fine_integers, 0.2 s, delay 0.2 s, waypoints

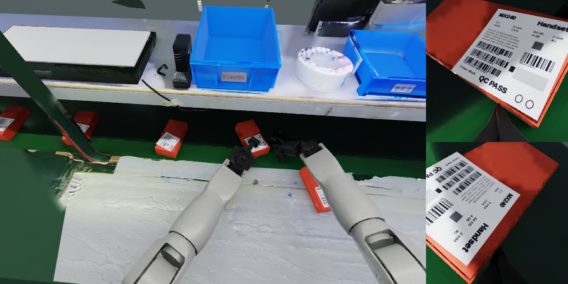R 703 -198 21, 56 59 -58, 81 -54 22, 0. L 669 -91 15, 72 -35 -60, -57 -79 -23, 0. Base. Head 0 55. Camera 160 61 826, 57 0 -82, -1 -100 0
70320,-19802,2091,-22154,-13451,-12873,0,66898,-9133,1473,25609,-9918,13784,0,0,0,0,-2,9553

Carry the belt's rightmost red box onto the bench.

70219,-19625,3047,-21891,-13508,-12942,0,66756,-9847,2860,25206,-9851,13906,0,0,0,2,0,9578
